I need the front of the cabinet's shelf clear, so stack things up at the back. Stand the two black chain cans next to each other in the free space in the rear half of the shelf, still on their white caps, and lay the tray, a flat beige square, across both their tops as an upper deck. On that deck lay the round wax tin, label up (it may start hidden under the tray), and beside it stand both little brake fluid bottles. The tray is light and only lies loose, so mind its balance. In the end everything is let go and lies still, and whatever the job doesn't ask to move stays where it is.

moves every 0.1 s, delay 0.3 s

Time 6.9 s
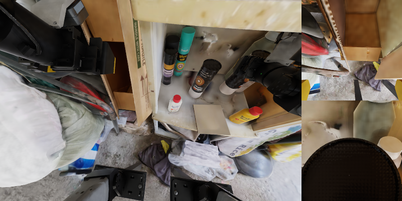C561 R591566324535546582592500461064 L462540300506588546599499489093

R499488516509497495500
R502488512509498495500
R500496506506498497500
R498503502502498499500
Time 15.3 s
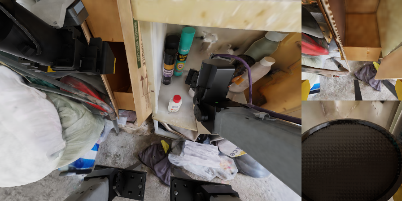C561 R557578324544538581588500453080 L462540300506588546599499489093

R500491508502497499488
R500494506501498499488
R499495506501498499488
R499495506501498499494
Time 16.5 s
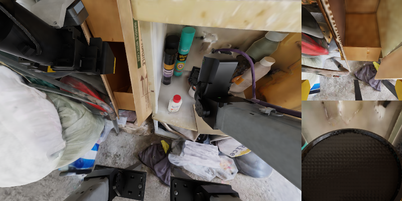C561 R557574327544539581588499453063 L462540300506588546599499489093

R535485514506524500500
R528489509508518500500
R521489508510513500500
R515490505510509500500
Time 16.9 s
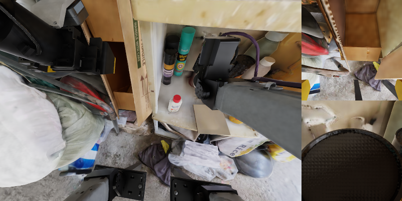C561 R564570334558536573578500438063 L462540300506588546599499489093

R512488506511507500500
R510491503508506500500
R509497500505505500500
R508501498503505500500
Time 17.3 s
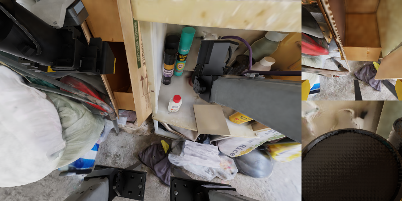C561 R567575335562537569574498433063 L462540300506588546599499489093

R508504496501504500500
R507502496502504500515
R507502496502504500515
R507502496501504500510
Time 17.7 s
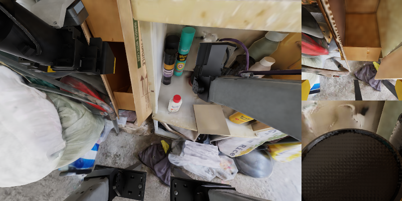C561 R567576335563538568574498433063 L462540300506588546599499489093

R507505495500504501500
R507506494499504501500
R507506494499504500500
R499505485498504500500
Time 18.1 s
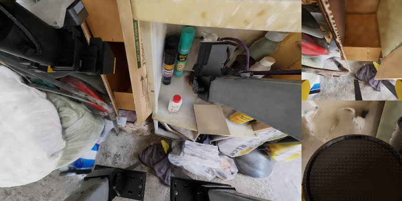C561 R567575335563537569574499433076 L462540300506588546599499489093

R491504476496504500500
R482504465496503502500
R475501458496501504500
R483497466497502504500
R493504465496500510500
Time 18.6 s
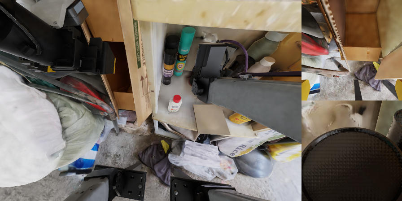C561 R565577332563538567573498432076 L462540300506588546599499489093

R499513462493498516500
R500519456491495523500
R501518455491493527500
R502520456491493529495
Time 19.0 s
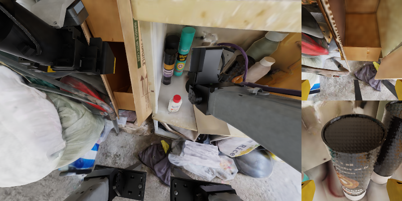C561 R560575323557544569576505435076 L462540300506588546599499489093

R499524455490492531495
R496526455490491532495
R494526454490490533500
R491524454491489533500
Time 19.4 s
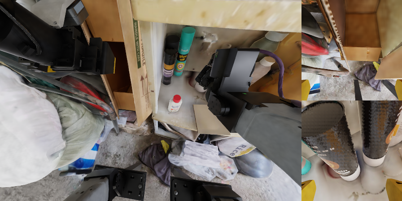C561 R564576313544556570575520437072 L462540300506588546599499489093

R488522453492488533500
R484520453493488534500
R481519453495488534500
R479518453497488534500
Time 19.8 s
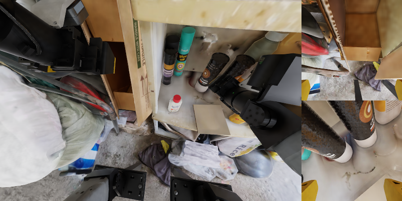C561 R570579300522570568567540438070 L462540300506588546599499489093

R477516454499488534500
R476512456502490534500
R474509458504491534500
R475508460507492535500
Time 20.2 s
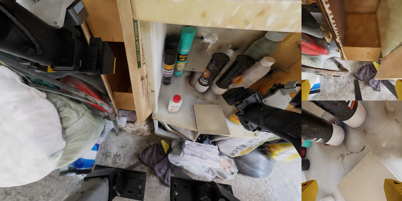C561 R573583287501573568555557439070 L462540300506588546599499489093

R475507462509494535500
R477504467512497534500
R479500472515499532500
R480500478517501530500
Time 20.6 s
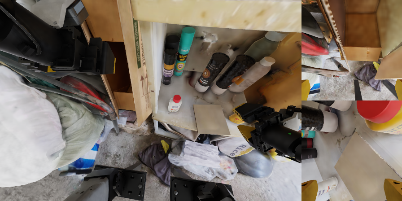C561 R575587275483568572536572441070 L462540300506588546599499489093

R481500484517502528500
R481495491515501522500
R480494496514501520500
R481494498513502519500
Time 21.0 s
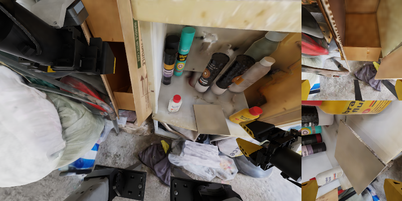C561 R575592267473556578518583446070 L462540300506588546599499489093

R482495499512503519500
R483495499511504519500
R483492500510504518500
R484492500509504517500
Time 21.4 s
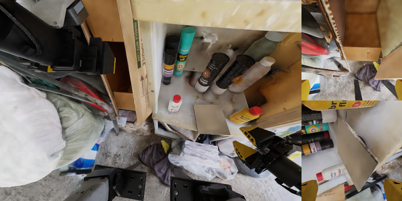C561 R575595266468547582510588454070 L462540300506588546599499489093

R484492500508504517500
R484492500507504517500
R484490500506504516500
R485488501505504515500
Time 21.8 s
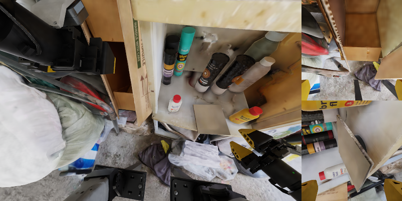C561 R574597265466541585506591458070 L462540300506588546599499489093

R485486501505504515500
R485486501505503515500
R485487501504503515500
R485486500504504515500
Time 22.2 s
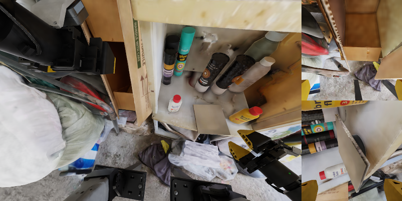C561 R574598265466539586504591460070 L462540300506588546599499489093

R486485500504504514500
R486485500504504514500
R486485501504504514500
R485485501504504515500
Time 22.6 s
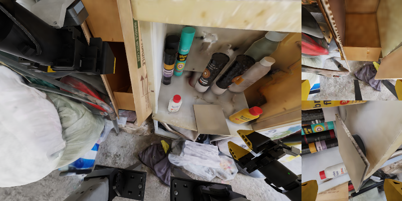C561 R574599265466539586504592460070 L462540300506588546599499489093

R486485501504504515500
R485486501503504515500
R485486501503503515500
R485486501503503515500
R485486501503503515500
R485486501503503515500
R485486500503504515500
R486487500503503514500
R488489500502502512500
R491490500501502510500
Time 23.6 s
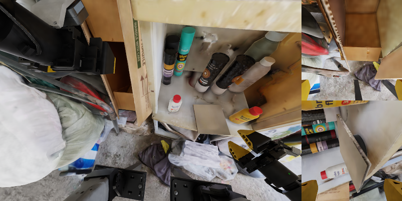C561 R573598266466536587501592462070 L462540300506588546599499489093

R491491499501502510500
R491492499501502509500
R491492499501502509500
R491492499501502509500
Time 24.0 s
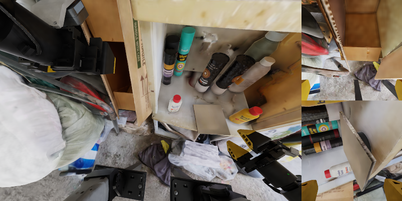C561 R573597266466535587499593463070 L462540300506588546599499489093

R492492499500501509500
R492492499500501509500
R492493499500501508500
R493493499500501508500
R493494499500501507500
R493494499500501507500
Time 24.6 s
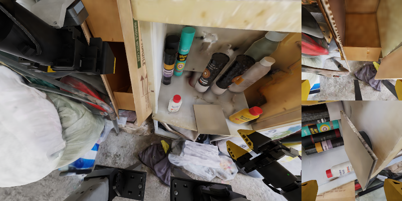C561 R572596266465534587497593463070 L462540300506588546599499489093

R495496504500501505500
R496499508499502503500
R495503515499502503500
R495506520499501501500
R496505524500501500500
R498504525501501499500
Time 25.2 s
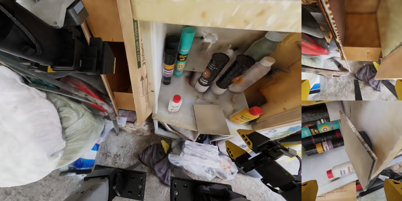C561 R571598267465534587495592462070 L462540300506588546599499489093

R499501523
R500499520502502499500
R501497515502502500500
R501496511
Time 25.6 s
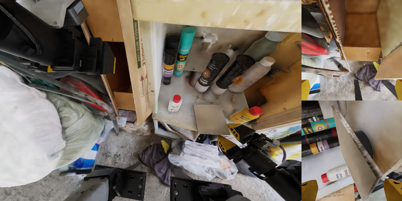C561 R567601274463535586497592461070 L462540300506588546599499489093

R502495507
R501494505
R500493504502500499494
R500493504502499499494
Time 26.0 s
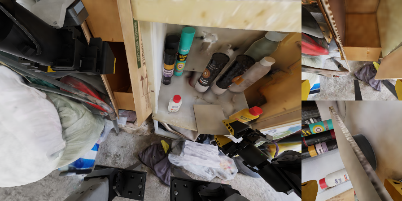C561 R566602276464535586496592461070 L462540300506588546599499489093

R499493503502499499488
R500493503502499499488
R500493503502500499488
R500493503502500499488
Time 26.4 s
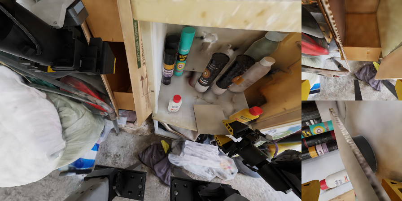C561 R567602276464535587495592461060 L462540300506588546599499489093

R500493503502499499488
R499493503502499499488
R499493503502499500488
R499493503502499500488
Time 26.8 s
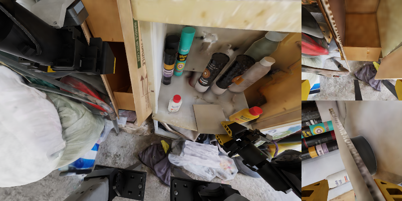C561 R567602277465535587496592461041 L462540300506588546599499489093

R499493503502499500488
R499493503502499500488
R499493503502499500488
R500493502502500499490
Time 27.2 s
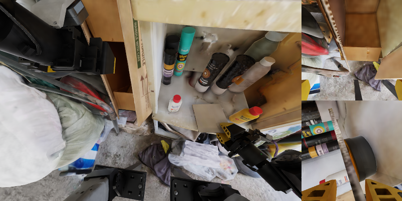C561 R567602277465535587496592461023 L462540300506588546599499489093

R501494502501500499492
R501496501500500500494
R500502499498500500495
R501506498496501500495
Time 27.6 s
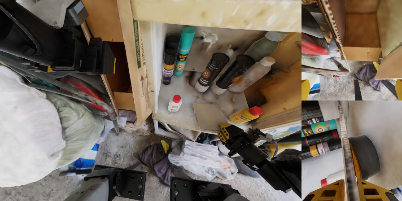C561 R566600278464531588497594466006 L462540300506588546599499489093

R501506498496501500495
R501506498496501500495
R500498499496501502504
R500490499496501503500
R503477502503501501500
R507468506510501498500
R508459510516501497500
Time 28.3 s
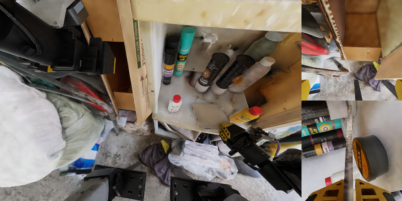C561 R566598278464530588496594466006 L462540300506588546599499489093

R508451512521500497500
R509444514519500496500
R507442515516499496500
R506441515511500497500
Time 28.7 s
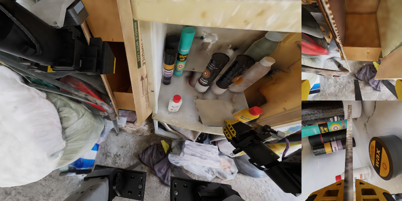C561 R568588280466521592499597477006 L462540300506588546599499489093

R505441515509501498500
R507441515507504500500
R509440516507507500500
R509446515506509500500
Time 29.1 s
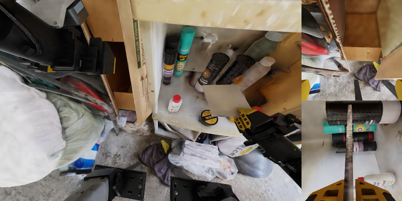C561 R569571284466510593504599491006 L462540300506588546599499489093

R509452514506510500500
R511462511506510500500
R512469509506510499500
R514476507505510497500
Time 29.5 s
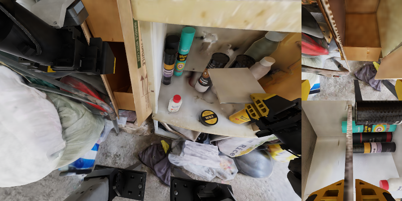C561 R567557288465505594500600495006 L462540300506588546599499489093

R513481506505509496500
R513484505505509495500
R512485505505508494500
R512487505504508494500
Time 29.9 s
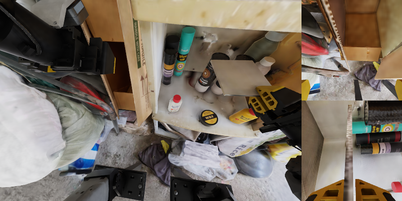C561 R567553289466503594496600496006 L462540300506588546599499489093

R512488504504508494500
R512488504504508494500
R512488504504508494500
R512488504504508495500
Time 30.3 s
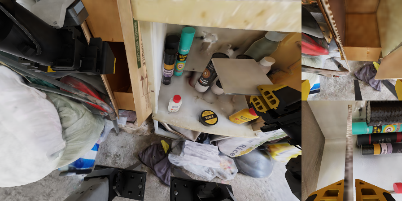C561 R567553289467502594497600497006 L462540300506588546599499489093

R512488504504508494500
R511488504504507495500
R510489503503506495500
R509489503503506495500
R509489503503506496500
R509489503503506496500
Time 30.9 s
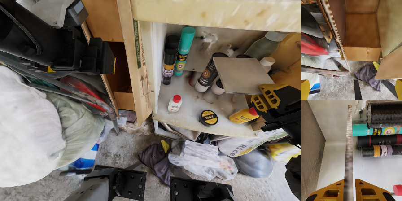C561 R568552289468502595497600497006 L462540300506588546599499489093

R509490503503506496500
R509490503503506496500
R509490503503505496500
R509490503503505496500
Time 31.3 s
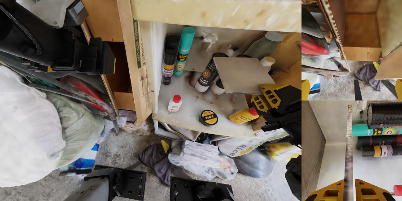C561 R568552289469502595498600497006 L462540300506588546599499489093

R509490503503505496500
R509490503503505496500
R509490503503505496500
R508491503503505496500
R507493503502504497500
R504496502501503498500
R503498501
R502499501
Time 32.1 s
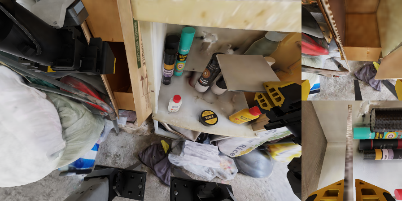C561 R569550290471501596500600499006 L462540300506588546599499489093

hold
hold
R505500506500502500500
R509501512500503500500
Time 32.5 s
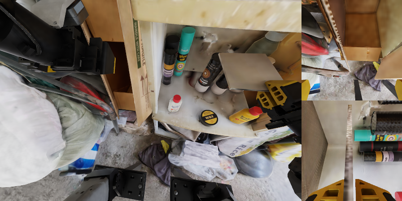C561 R570550290473501596501600500006 L462540300506588546599499489093

R515502525500505500500
R520505535500506500500
R518505530500506500500
R520505531501507498500
R521504534502507497500
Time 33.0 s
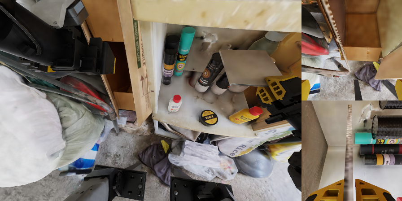C561 R572550296474501596500600499006 L462540300506588546599499489093

R520504536502506497500
R519507537502506497500
R518508537503506497500
R515512531503505497500
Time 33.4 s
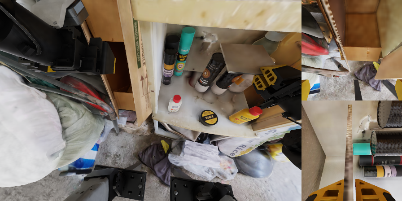C561 R576552307477502597499600498006 L462540300506588546599499489093

R511517523502504497500
R507521512502503498500
R503523506501502498500
R501521503
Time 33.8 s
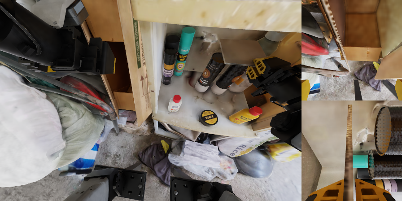C561 R580557317481501598499600498006 L462540300506588546599499489093

R499521501500501500500
R498521499
R498521499497500502500
R498520498497500502500
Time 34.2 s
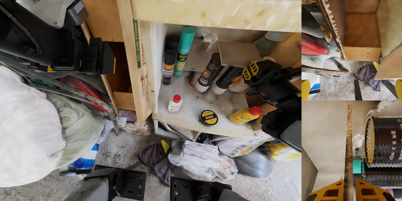C561 R581560319482500598501600500006 L462540300506588546599499489093

R498519498497500502500
R498519498497500502540
R498518498497500502540
R497517498497500502528
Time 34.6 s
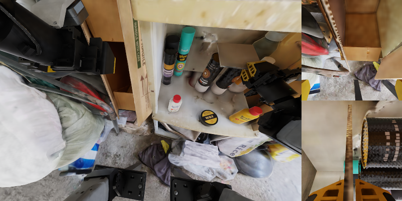C561 R581561319482500598501600500006 L462540300506588546599499489093

R497518498497500502506
R497518498497500502500
R497518498497500502500
R497518498497500502500
